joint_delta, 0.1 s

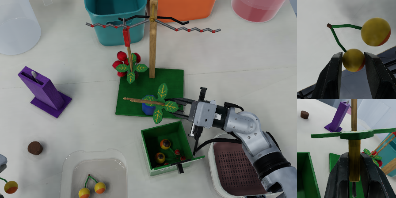R joints -40 -61 39 19 42 -32 46, 338 -99 141, 40 91 -13, 82 -30 49, 12. L joints -84 108 -84 -23 -68 67 -32, 178 293 82, 5 -3 -100, -54 -84 0, 27. Camera 80 -32 682, 45 -4 -89, -9 -100 0

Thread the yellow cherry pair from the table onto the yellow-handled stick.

R500500500500500500500488 L430523571409494531463497
